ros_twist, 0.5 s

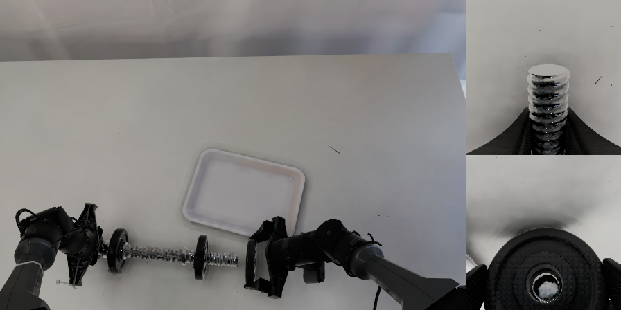R 264 2 47, 0 64 -77, -99 13 11, 95. L 302 346 41, 11 -3 -99, 99 -10 12, 25. Camera 68 32 953, 45 1 -89, -2 -100 -2

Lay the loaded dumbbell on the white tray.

right_twist: {linear: {x: 0.011, y: 0.084, z: 0.004}, angular: {x: 0.01, y: -0.01, z: -0.01}}
right_gripper: {position: 0.055}
left_twist: {linear: {x: -0.001, y: 0.001, z: 0.000}, angular: {x: 0.00, y: 0.00, z: 0.00}}
left_gripper: {position: 0.000}
